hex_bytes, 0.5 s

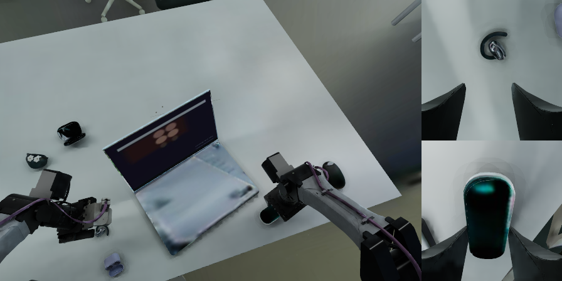R 222 862 206, 17 98 5, 57 -5 -82, 46. L -360 821 149, 35 94 5, 13 0 -99, 55. Camera 895, 1 88 47, 100 -1 0

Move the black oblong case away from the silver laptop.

A1788388E8288107FC8BE8008008008008008005D8
